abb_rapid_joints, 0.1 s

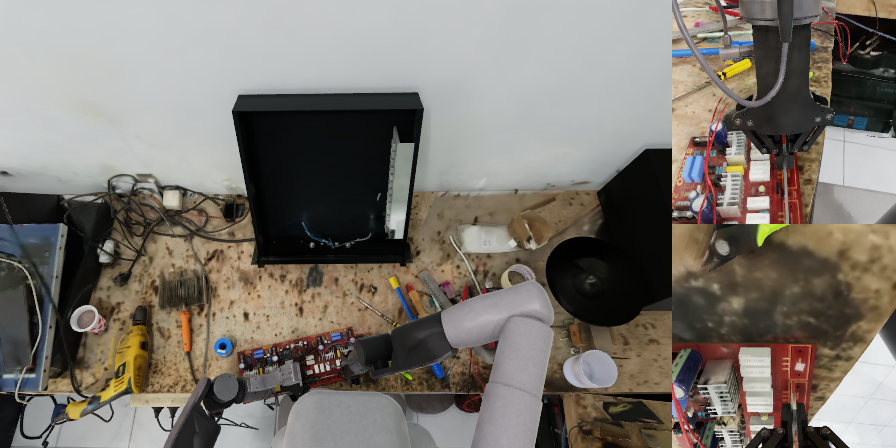R joints 90 24 -126 -118 -113 -43 -5, 219 4 28, -7 28 -96, -98 -21 1, 2. L joints 39 36 2 -122 6 9 -57, 201 89 32, 16 -76 -63, -98 -21 0, 2. Camera 70 26 1221, 45 0 -89, -1 -100 0
T_ROB_R: MoveAbsJ [90.1,24.1,-126.1,-117.8,-113.1,-43.3,-4.5], vmax, fine, tool0;
T_ROB_R: g_MoveTo 2.5;
T_ROB_L: MoveAbsJ [39.2,36.1,2.4,-122.3,6.0,9.0,-57.3], vmax, fine, tool0;
T_ROB_L: g_MoveTo 2.5;

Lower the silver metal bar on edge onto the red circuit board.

T_ROB_R: MoveAbsJ [89.8,23.9,-126.3,-117.6,-113.3,-43.1,-4.4], vmax, fine, tool0;
T_ROB_R: g_MoveTo 0.0;
T_ROB_L: MoveAbsJ [39.1,36.1,2.5,-122.2,6.1,8.9,-57.4], vmax, fine, tool0;
T_ROB_L: g_MoveTo 0.0;
